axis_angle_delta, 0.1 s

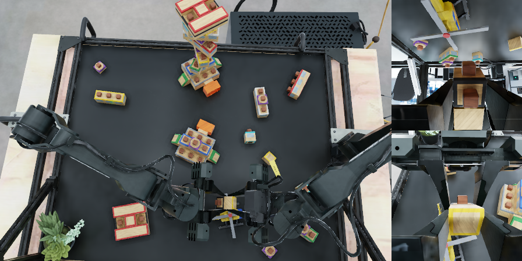R -178 -102 162, 1 82 -57, 100 -2 0, 31. L -177 -79 139, -1 -82 -58, 100 -1 0, 31. Camera -223 -13 959, 28 2 -96, 5 -100 0

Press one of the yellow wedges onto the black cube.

right position: 0.0 0.2 -0.3; rotation: -0.09 -0.96 -0.25 0.3; gripper: 0.0
left position: 0.1 -0.1 0.1; rotation: -0.64 0.53 0.55 0.5; gripper: 0.0
